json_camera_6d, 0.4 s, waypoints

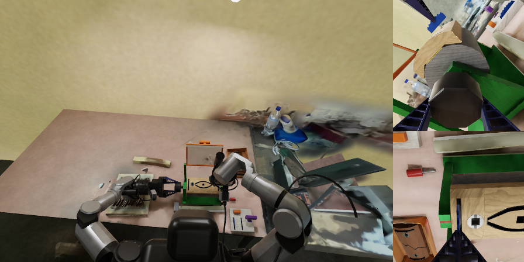R 121 280 957, -2 54 84, -100 -4 0, 2. L -111 323 1040, 100 2 0, -2 98 21, 54. Camera 1077, 3 -70 -71
{"right": {"position": [0.121, 0.280, 0.957], "rotation": [-0.031, 0.838, -0.544, -0.999, -0.036, 0.001], "gripper": 0.002}, "left": {"position": [-0.111, 0.323, 1.040], "rotation": [0.000, 0.212, -0.977, -0.023, 0.977, 0.211], "gripper": 0.054}}

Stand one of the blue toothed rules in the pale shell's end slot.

{"right": {"position": [0.121, 0.282, 0.958], "rotation": [-0.030, 0.837, -0.546, -0.999, -0.035, 0.001], "gripper": 0.000}, "left": {"position": [-0.112, 0.323, 1.041], "rotation": [0.000, 0.212, -0.977, -0.023, 0.977, 0.212], "gripper": 0.030}}
